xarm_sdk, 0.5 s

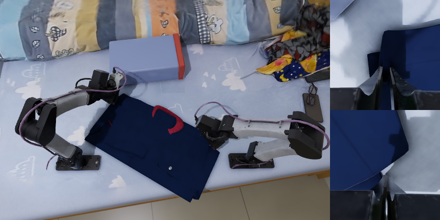R 75 -236 17, 14 10 -98, 60 -80 0, 0. L 326 246 44, 50 -34 -80, -57 -82 0, 10. Camera -209 -21 983, 44 1 -90, -1 -100 -2
right.set_servo_cartesian([74.9, -235.8, 16.6, 179.8, -10.3, 37.1])
right.set_gripper_position(0)
left.set_servo_cartesian([326.3, 245.6, 44.4, -180.0, -37.3, -34.5])
left.set_gripper_position(96)

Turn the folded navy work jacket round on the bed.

right.set_servo_cartesian([73.9, -236.1, 16.3, 180.2, -9.8, 36.4])
left.set_servo_cartesian([326.5, 241.7, 44.3, -179.9, -37.3, -34.9])
left.set_gripper_position(0)
